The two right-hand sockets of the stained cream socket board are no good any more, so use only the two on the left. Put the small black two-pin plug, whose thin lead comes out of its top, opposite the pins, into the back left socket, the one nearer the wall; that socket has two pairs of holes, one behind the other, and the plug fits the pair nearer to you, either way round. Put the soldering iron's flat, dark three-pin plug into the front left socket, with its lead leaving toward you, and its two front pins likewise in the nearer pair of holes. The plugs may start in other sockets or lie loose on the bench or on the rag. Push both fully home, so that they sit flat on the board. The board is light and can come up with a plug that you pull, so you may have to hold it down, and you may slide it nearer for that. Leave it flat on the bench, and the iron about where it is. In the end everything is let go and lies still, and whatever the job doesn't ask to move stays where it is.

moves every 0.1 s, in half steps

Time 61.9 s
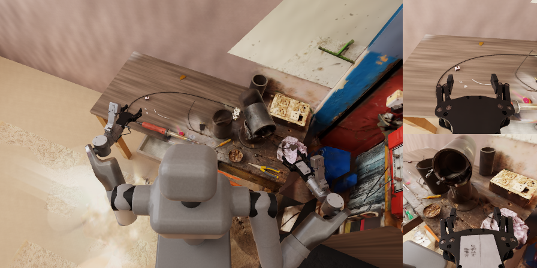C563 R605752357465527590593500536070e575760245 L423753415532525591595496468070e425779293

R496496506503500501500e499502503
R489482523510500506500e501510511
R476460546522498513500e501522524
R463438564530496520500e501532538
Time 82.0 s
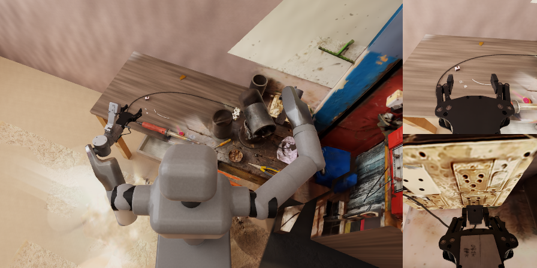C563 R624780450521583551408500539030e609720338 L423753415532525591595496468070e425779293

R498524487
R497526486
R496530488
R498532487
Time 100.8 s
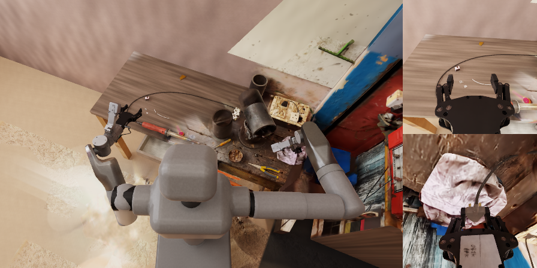C563 R628794384516596521473483595035e626710293 L423753415532525591595496468070e425779293

R499500498500500500465
R499500498500500500466
R500500500500500500466
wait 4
R502490499
R503480496
R500470500503494501490
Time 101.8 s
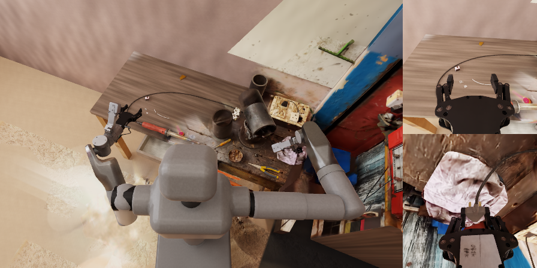C563 R628792384515597521472484595035e626710293 L423753415532525591595496468070e425779293

R498466505506490504490
R498466505506490504490
R498476505504494503490
R496476506504490504490
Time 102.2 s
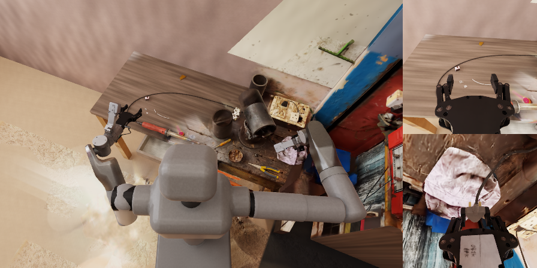C563 R627787384512596524466481592035e626710290 L423753415532525591595496468070e425779293

R496470506506484504490
R499466507509486504490
R498474505506490504490
R496474506506486504490
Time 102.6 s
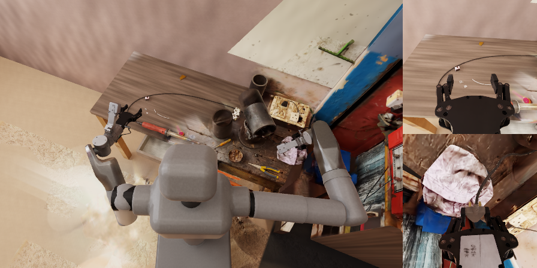C563 R626782385506596529457476587035e626709287 L423753415532525591595496468070e425779293

R493470508509482504490
R497472508509484504490
R502482504505492502490
R504492503
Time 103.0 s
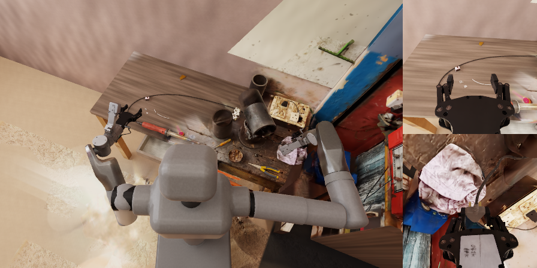C563 R625779386501594533450472582035e626709285 L423753415532525591595496468070e425779293

R501496502
R501496502
R501496502
R501496502
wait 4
R503496514501496497490e501500511
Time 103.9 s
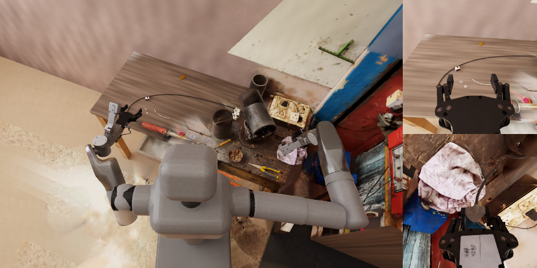C563 R626778386502594534449472581035e626709286 L423753415532525591595496468070e425779293

R510488551505482488490e502504539
R515480596508466480490e502508575
R507474629508456476490e496512607
R492474645506450472490e485518626
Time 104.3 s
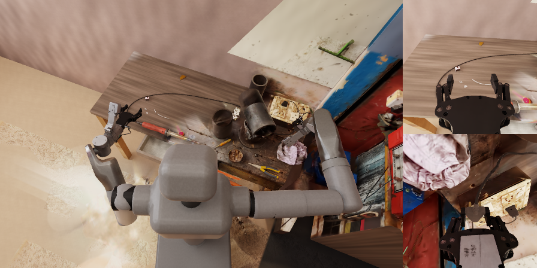C563 R629774402506592539430476567035e626710298 L423753415532525591595496468070e425779293

R472490640501448475490e473524632
R456504621495454480490e461526627
R450516592490462485490e455526610
R452522565488470490490e459522583
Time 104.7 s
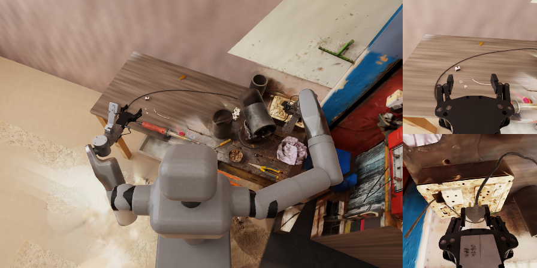C563 R622773426508592539408492539035e619715322 L423753415532525591595496468070e425779293

R468520534491484496490e471516550
R485510514497494499490e488508520
R497504504
hold
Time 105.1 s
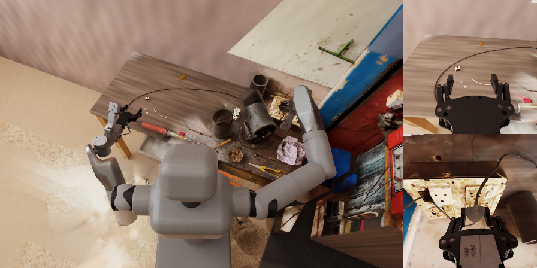C563 R618775431507593537405495532035e615717329 L423753415532525591595496468070e425779293

hold
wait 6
R498504501497504499490
R498506501496506500490
R496506504496506500490
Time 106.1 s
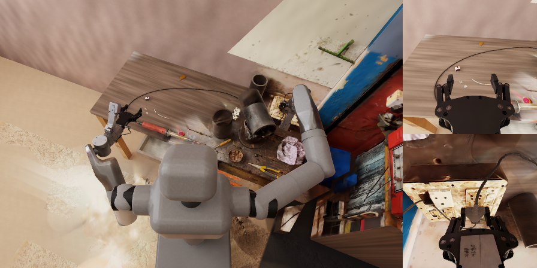C563 R618776431508594534406496534035e615717330 L423753415532525591595496468070e425779293

R498504505495506498490
R496504506496506497490
R496502506e496484509
R497504504497504499490e496480509
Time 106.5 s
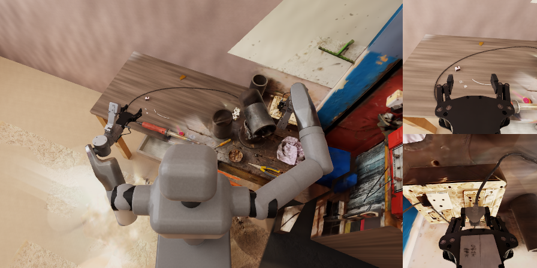C563 R617778431510594531407498538035e613716333 L423753415532525591595496468070e425779293

R501502502495506498490
R500502504495508498490
R496504506496508497490
R498502505
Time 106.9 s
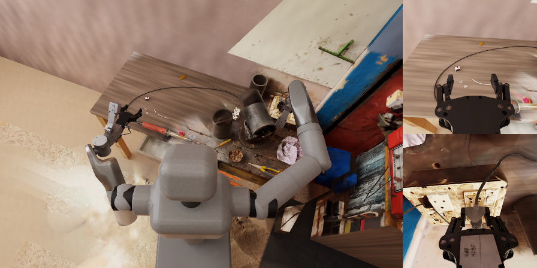C563 R617778432513595528409500542035e611715336 L423753415532525591595496468070e425779293

hold
hold
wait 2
R500502500
R500506500501500502490
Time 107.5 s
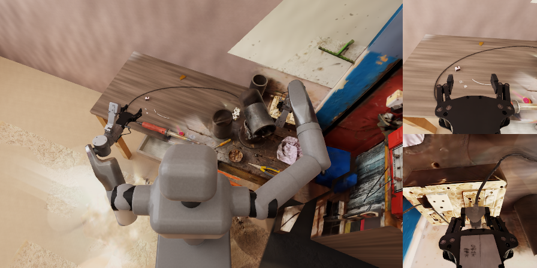C563 R617779432513595528409500542035e611715336 L423753415532525591595496468070e425779293

R502508499
R504510498
R505510497
R504508498e504490498
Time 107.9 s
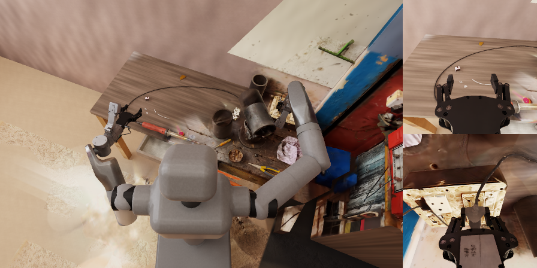C563 R617780432512595528409499542035e611715336 L423753415532525591595496468070e425779293

R504508498e504488498
R505506497
R505508497
R504506498
